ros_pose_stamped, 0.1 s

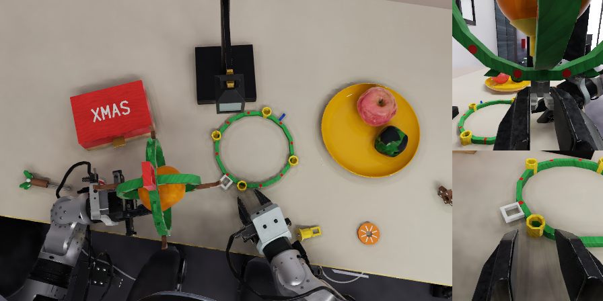R 246 -39 30, 74 57 -36, 61 -79 0, 30. L 209 100 134, 32 -91 26, -94 -33 0, 16. Camera 136 -17 828, 23 5 -97, 19 -98 0
right_pose: {position: {x: 0.2463, y: -0.0386, z: 0.0296}, orientation: {x: -0.782, y: -0.265, z: -0.534, w: 0.181}}
right_gripper: {position: 0.0299}
left_pose: {position: {x: 0.2091, y: 0.0998, z: 0.1341}, orientation: {x: 0.495, y: -0.352, z: 0.647, w: 0.461}}
left_gripper: {position: 0.0159}

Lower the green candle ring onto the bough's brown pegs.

right_pose: {position: {x: 0.2541, y: -0.0335, z: 0.0239}, orientation: {x: -0.784, y: -0.266, z: -0.532, w: 0.179}}
right_gripper: {position: 0.0300}
left_pose: {position: {x: 0.2089, y: 0.0997, z: 0.1340}, orientation: {x: 0.495, y: -0.352, z: 0.646, w: 0.462}}
left_gripper: {position: 0.0000}
